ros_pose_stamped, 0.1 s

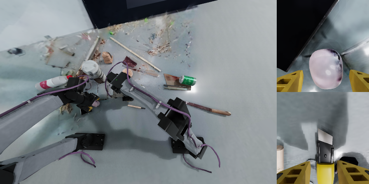R 288 64 30, -2 -2 -100, 99 11 -2, 32. L 231 313 31, 0 0 -100, 87 -49 0, 59. Camera 160 -15 571, 28 3 -96, 3 -100 -2
right_pose: {position: {x: 0.2876, y: 0.0641, z: 0.0298}, orientation: {x: -0.665, y: -0.746, z: 0.012, w: 0.000}}
right_gripper: {position: 0.0318}
left_pose: {position: {x: 0.2307, y: 0.3128, z: 0.0310}, orientation: {x: 0.863, y: 0.505, z: -0.001, w: 0.001}}
left_gripper: {position: 0.0592}

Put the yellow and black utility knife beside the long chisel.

right_pose: {position: {x: 0.2905, y: 0.0674, z: 0.0202}, orientation: {x: -0.667, y: -0.745, z: 0.006, w: -0.001}}
right_gripper: {position: 0.0310}
left_pose: {position: {x: 0.2307, y: 0.3127, z: 0.0310}, orientation: {x: 0.863, y: 0.505, z: -0.001, w: 0.001}}
left_gripper: {position: 0.0602}
